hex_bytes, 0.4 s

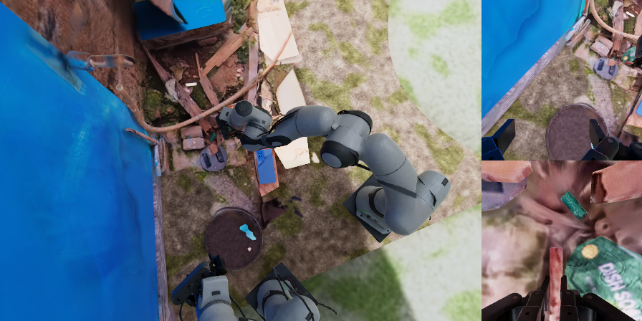R -29 1441 352, -14 99 -1, -40 -4 92, 15. L -124 928 -210, -30 88 36, 73 -3 69, 88. Camera 1429, 0 99 13, 100 0 0

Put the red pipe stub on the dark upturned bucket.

90460F50F7FD7FE828FF5800800800800800800000
